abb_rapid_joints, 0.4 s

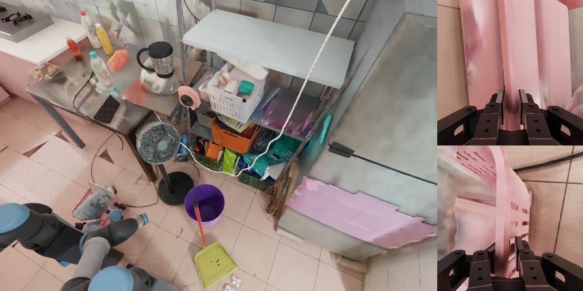R joints -129 45 21 -185 -74 49, 257 389 105, 8 53 -84, 13 -85 -52, 10. L joints -101 48 63 -222 -134 -18, 95 534 114, 73 12 -67, 68 -9 73, 15. Camera 113 -573 1789, 52 25 -81, 43 -90 0
T_ROB_R: MoveAbsJ [-129.1,45.3,20.9,-184.8,-74.3,49.0], vmax, fine, tool0;
T_ROB_R: g_MoveTo 9.7;
T_ROB_L: MoveAbsJ [-101.4,48.3,62.9,-222.5,-134.3,-17.8], vmax, fine, tool0;
T_ROB_L: g_MoveTo 14.8;

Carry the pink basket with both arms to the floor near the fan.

T_ROB_R: MoveAbsJ [-129.1,45.5,20.4,-183.6,-74.4,48.8], vmax, fine, tool0;
T_ROB_R: g_MoveTo 0.4;
T_ROB_L: MoveAbsJ [-101.6,48.2,63.0,-221.8,-134.0,-18.1], vmax, fine, tool0;
T_ROB_L: g_MoveTo 0.1;
